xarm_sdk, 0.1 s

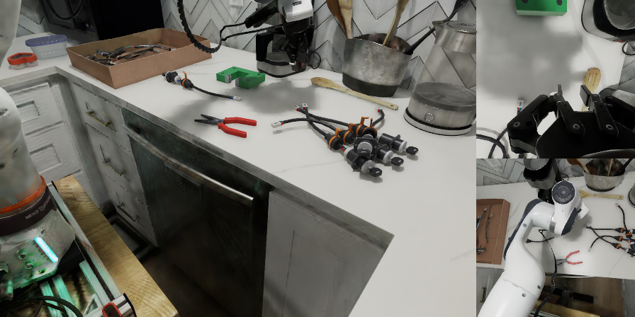R 768 -55 98, 32 5 -95, 95 6 32, 34. Camera 37 -607 392, 54 61 -58, 75 -67 -2
arm.set_servo_cartesian([767.7, -55.4, 98.0, 161.3, -1.7, 94.4])
arm.set_gripper_position(346)

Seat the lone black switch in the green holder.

arm.set_servo_cartesian([726.1, -30.0, 101.5, 165.8, -1.2, 92.3])
arm.set_gripper_position(343)
